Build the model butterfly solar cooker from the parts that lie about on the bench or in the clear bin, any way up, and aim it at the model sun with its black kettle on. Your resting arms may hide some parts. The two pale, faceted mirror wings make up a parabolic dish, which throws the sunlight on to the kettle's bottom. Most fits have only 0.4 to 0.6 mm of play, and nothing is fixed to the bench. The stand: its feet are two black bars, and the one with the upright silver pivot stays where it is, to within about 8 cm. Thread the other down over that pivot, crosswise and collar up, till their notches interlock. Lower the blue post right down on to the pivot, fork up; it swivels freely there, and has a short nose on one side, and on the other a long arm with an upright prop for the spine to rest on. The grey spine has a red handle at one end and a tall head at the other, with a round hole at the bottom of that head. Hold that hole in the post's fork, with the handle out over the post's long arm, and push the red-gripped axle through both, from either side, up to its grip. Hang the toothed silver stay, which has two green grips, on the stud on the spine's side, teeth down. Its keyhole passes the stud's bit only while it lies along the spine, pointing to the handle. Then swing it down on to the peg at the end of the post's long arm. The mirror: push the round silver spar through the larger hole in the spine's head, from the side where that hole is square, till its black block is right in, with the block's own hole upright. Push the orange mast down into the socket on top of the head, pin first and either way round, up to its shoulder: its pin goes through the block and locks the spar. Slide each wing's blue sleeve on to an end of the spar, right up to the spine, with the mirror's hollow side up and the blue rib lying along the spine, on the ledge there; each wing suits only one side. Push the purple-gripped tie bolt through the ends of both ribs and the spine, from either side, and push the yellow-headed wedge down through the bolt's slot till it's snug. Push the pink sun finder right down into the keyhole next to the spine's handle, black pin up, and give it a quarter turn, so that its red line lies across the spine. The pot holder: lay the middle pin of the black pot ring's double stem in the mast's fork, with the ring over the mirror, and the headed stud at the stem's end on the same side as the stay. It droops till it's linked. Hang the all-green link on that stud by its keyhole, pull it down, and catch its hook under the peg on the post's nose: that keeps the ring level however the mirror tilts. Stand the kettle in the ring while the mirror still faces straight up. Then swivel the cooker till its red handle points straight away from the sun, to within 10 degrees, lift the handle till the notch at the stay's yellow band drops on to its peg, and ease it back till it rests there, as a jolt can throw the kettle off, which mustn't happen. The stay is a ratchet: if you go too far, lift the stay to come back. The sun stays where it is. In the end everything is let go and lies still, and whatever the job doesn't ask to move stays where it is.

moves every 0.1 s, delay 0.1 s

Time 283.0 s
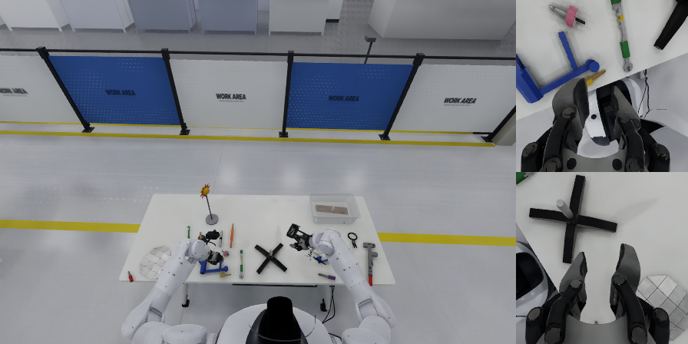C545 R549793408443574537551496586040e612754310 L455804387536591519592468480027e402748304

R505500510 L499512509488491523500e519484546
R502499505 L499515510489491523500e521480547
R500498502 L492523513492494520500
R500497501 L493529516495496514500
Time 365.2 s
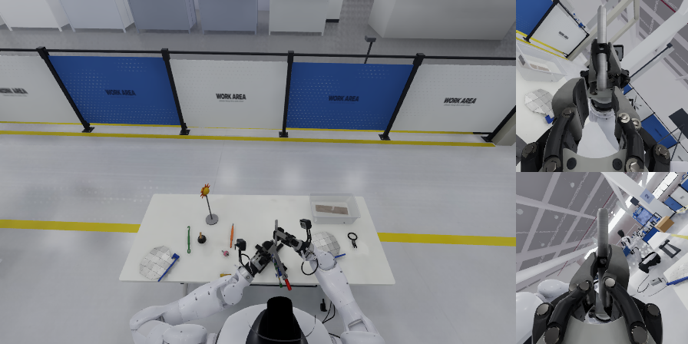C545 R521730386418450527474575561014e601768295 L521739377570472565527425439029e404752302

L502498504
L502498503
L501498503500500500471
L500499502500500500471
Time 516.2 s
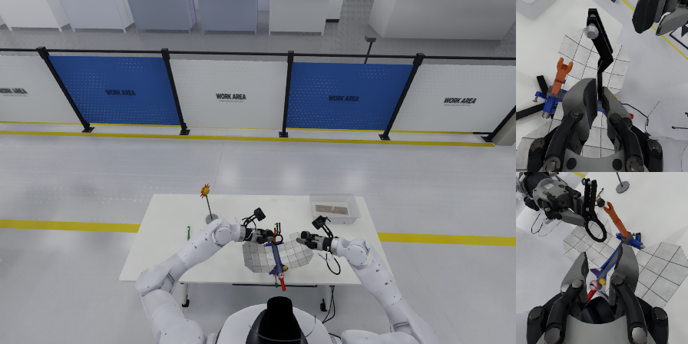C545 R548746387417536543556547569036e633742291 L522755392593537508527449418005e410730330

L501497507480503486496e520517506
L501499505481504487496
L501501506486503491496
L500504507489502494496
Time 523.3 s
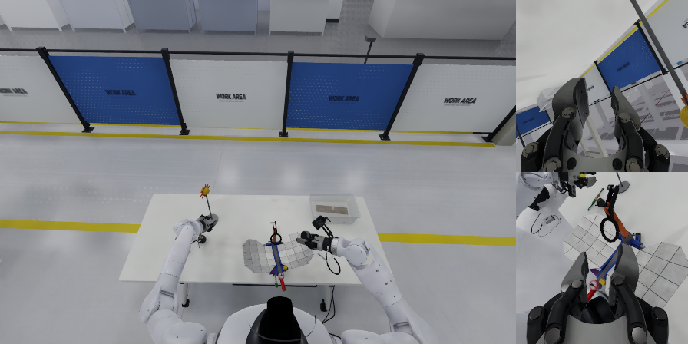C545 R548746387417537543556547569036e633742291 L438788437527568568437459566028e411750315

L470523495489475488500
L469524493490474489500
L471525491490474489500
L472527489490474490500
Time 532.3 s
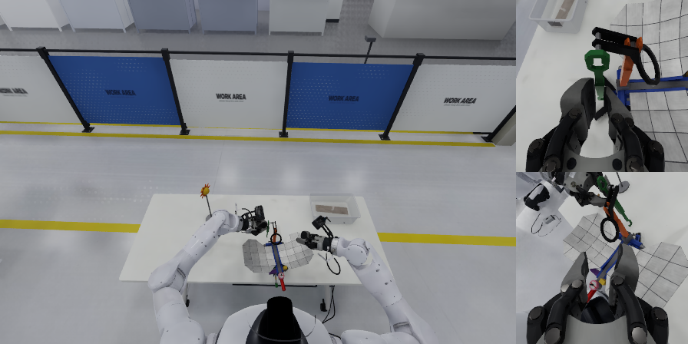C545 R548746387417537543556547569036e633742291 L515764411585549519515510402009e418733333

L502503501499500501491
L504504501
L506502500
L507501501
L505500501
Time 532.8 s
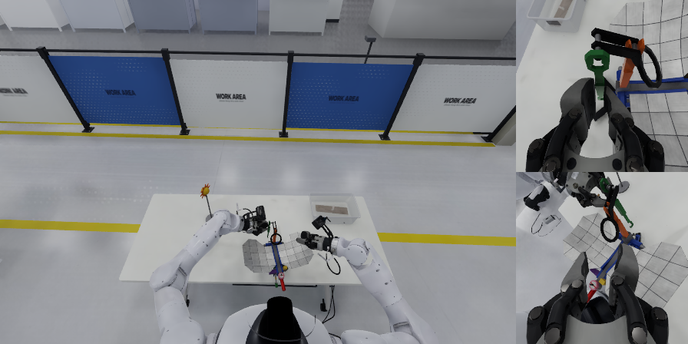C545 R548746387417537543556547569036e633742291 L516765412585550518515510402009e419733334

L506500502e501492504
L507500502e501491505
L504500501
L503500501
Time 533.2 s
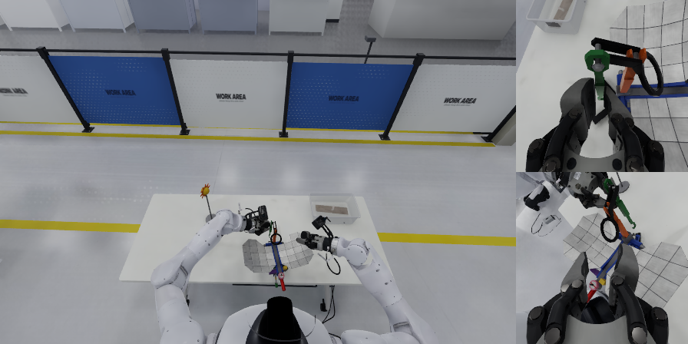C545 R548746387417537543556547569036e633742291 L518765412584550518515510402009e420732336

L504500501
L503500501
hold
hold
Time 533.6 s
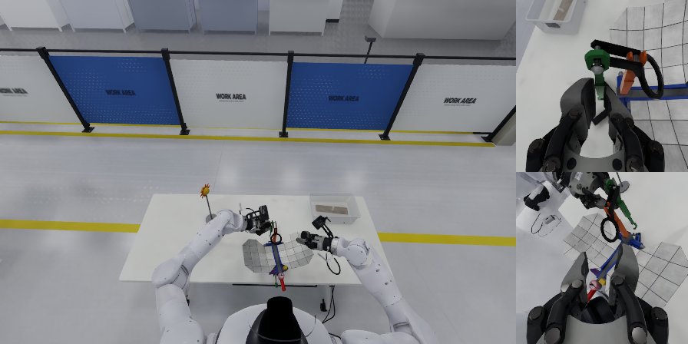C545 R548746387417537543556547569036e633742291 L519766412585550518515510402009e421731336

hold
L500505501499499500491
L499510501498498500491
L499514501
L499515501
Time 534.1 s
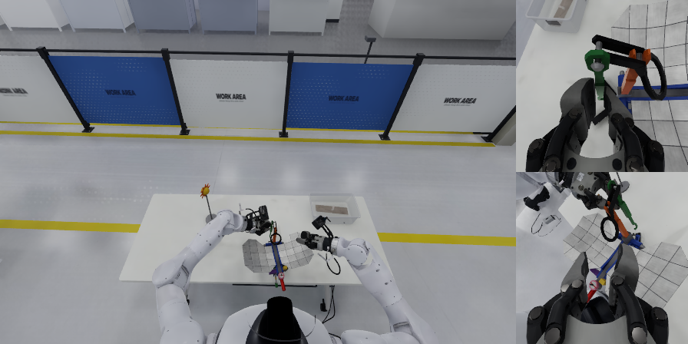C545 R548746387417537543556547569036e633742291 L519767413584550519517509402009e421732336

L500515500
L500515499e501499501
L500511499e500496502
L499508499501500502491
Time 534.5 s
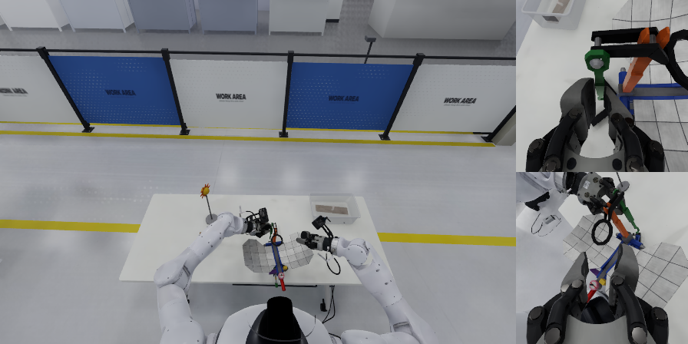C545 R548746387417537543556547569036e633742291 L519773413584550519517508402009e422733336

L498506500
L499508498502501501491
L499508497
L499509497502500500491
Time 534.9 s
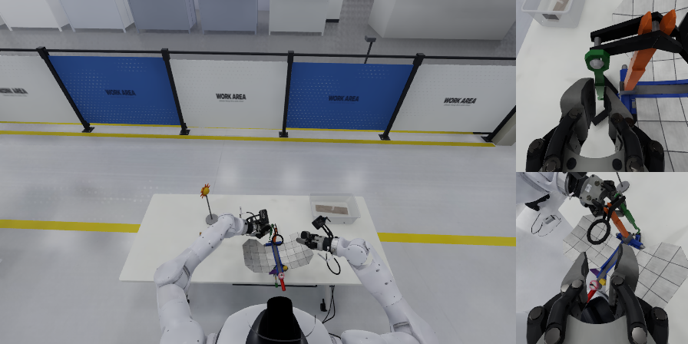C545 R548746387417537543556547569036e633742291 L519775413584551520517511402009e422733336

L499508497
L499506497
L500503498e498496501
Le498496501
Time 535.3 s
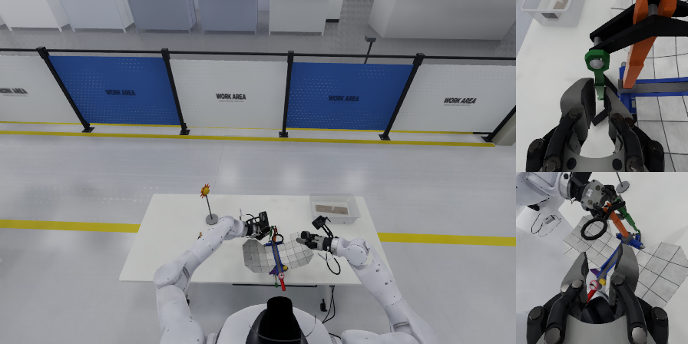C545 R548746387417537543556547569036e633742291 L519777412584550521517512402009e421734335

hold
hold
hold
L499500498497500500491
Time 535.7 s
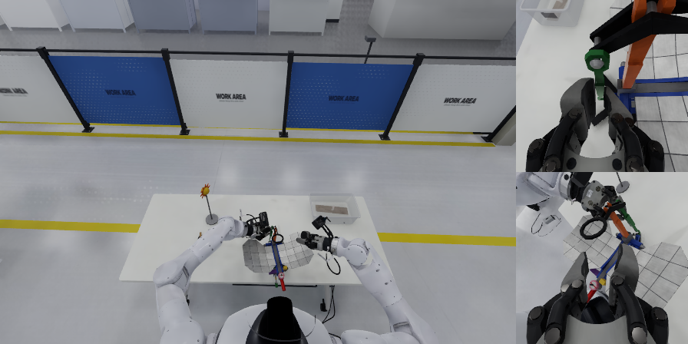C545 R548746387417537543556547569036e633742291 L519777412584550521517513402009e421733336

L498500496493500500491
L498497499493500500491
L500494501495500499491
L501493502497500499491
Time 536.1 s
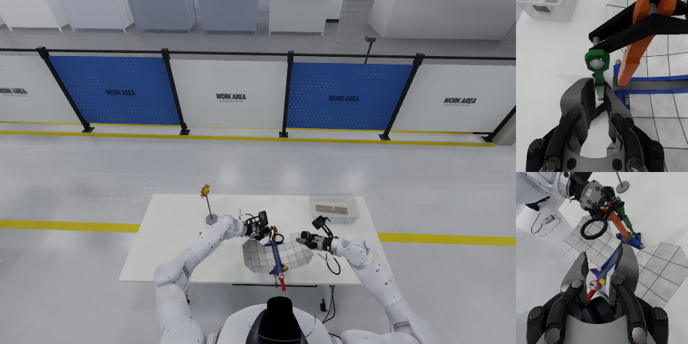C545 R548746387417537543556547569036e633742291 L518777411584552516516504401009e421732336

L501495502
L501497502
L501498501e500494503
Le500495502
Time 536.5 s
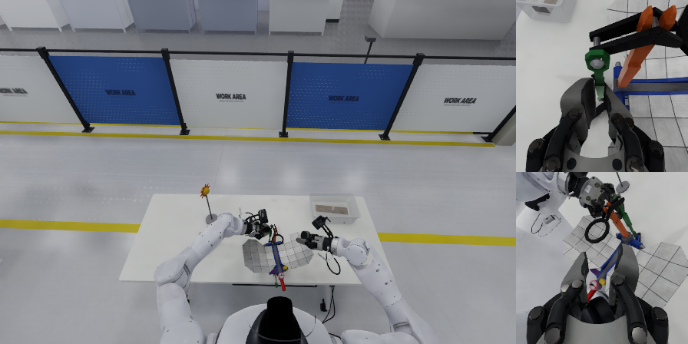C545 R548746387417537543556547569036e633742291 L519775411584552515516502401009e422731337

hold
hold
hold
L500500500499500500514
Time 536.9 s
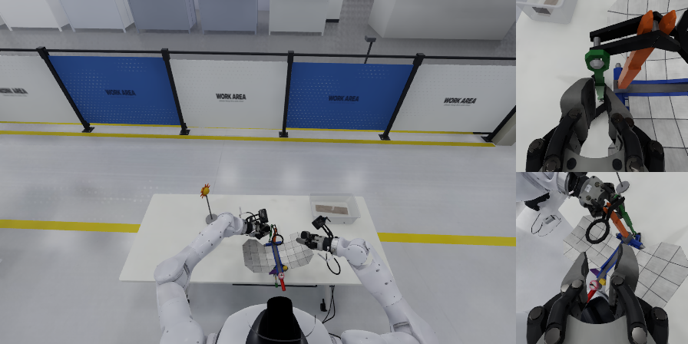C545 R548746387417537543556547569036e633742291 L519775411584552515516502401009e422730337

L500500500499500500513
L500500501500500500510
hold
hold
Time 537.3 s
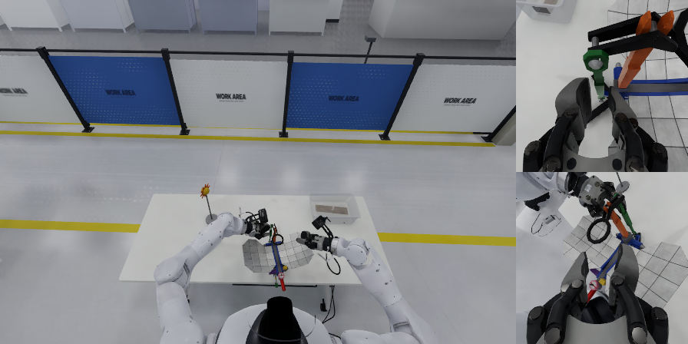C545 R548746387417537543556547569036e633742291 L519775412584552515516502401021e422730337

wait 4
L492495498
L483490496
L480488497
L482488499
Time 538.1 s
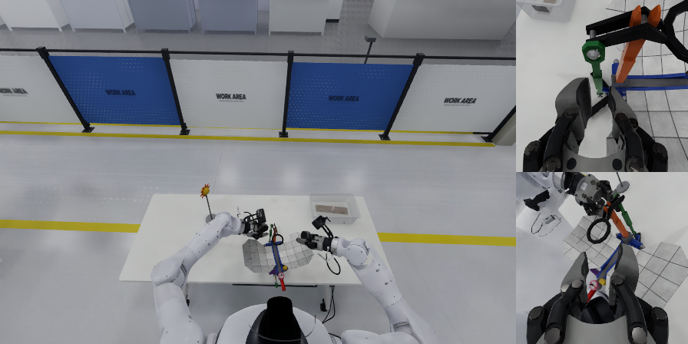C545 R548746387417537543556547569036e633742291 L515773410584552515516502401021e419729336

L468493503496489504507
L451498507492478508507
L442504508492475510505
L444508508492475509500
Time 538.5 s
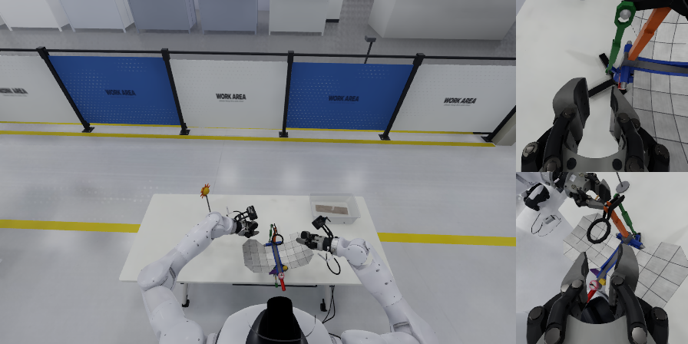C545 R548746387417537543556547569036e633742291 L500772413576560527536496407027e410726331

L443513508493474507500
L441516508493474507500
L439521508494474506500
L440521509496474505500
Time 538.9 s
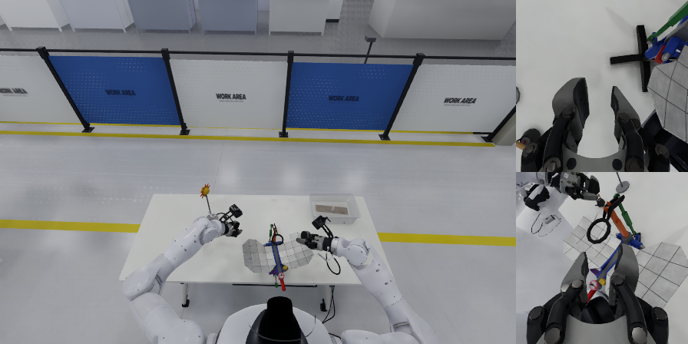C545 R548746387417537543556547569036e633742291 L477777417554571545569494428027e401723324

L441525507496475504500
L442527507497475503500e492510485
L442530508499474502500e495514486
L442532507500473502500
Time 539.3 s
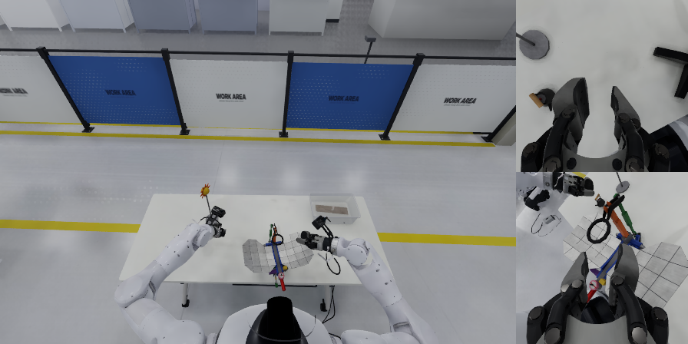C545 R548746387417537543556547569036e633742291 L454787422531575559590496458027e397725318

L443534506501473503500
L444534507502473502500
L450534506503475501500
L457534505503476501500
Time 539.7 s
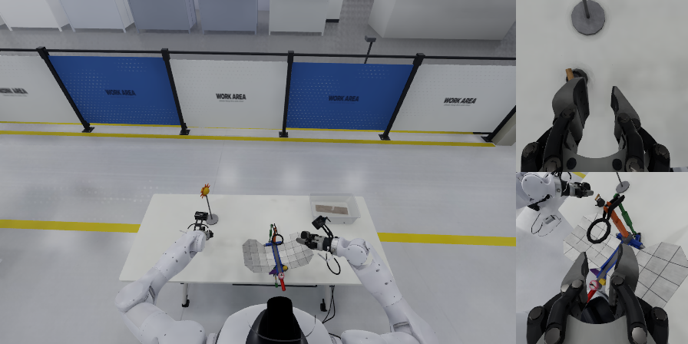C545 R548746387417537543556547569036e633742291 L431799426504573568600499495027e397730315

L471526502503482501500
L482519501502488500500
L492509500501495500500
L497504500
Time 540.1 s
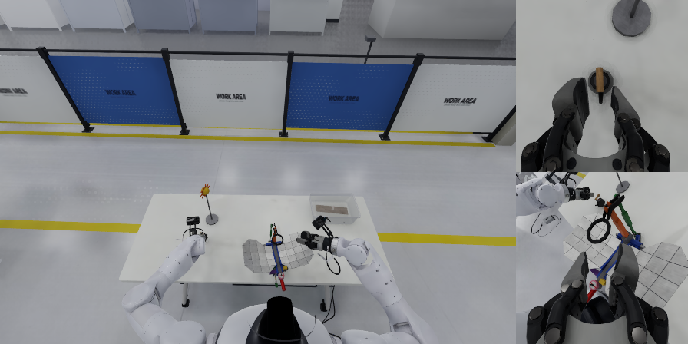C545 R548746387417537543556547569036e633742291 L420808428487570570598500518027e400736315

hold
hold
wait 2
L499508504
L499517508500499499500
